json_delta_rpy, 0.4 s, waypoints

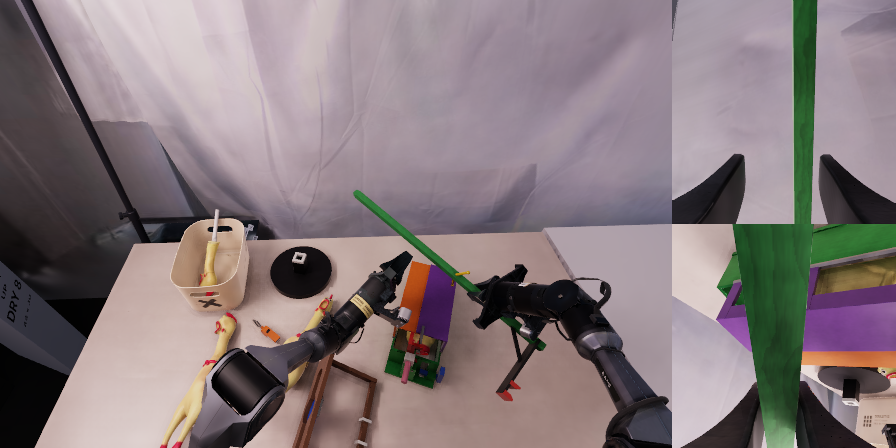R 366 -264 223, 59 32 -74, -66 71 -22, 16. L 424 -103 268, 66 -72 20, 35 6 -93, 45. Camera -63 51 894, 70 -1 -71, -3 -100 -2

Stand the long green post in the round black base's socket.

{"right": {"position": {"x": -3.3, "y": 9.0, "z": 6.3}, "rotation": {"roll": 1.3, "pitch": -0.1, "yaw": 0.4}, "grip": 0.00}, "left": {"position": {"x": 0.1, "y": 0.0, "z": -0.3}, "rotation": {"roll": 0.0, "pitch": 0.0, "yaw": 0.1}}}
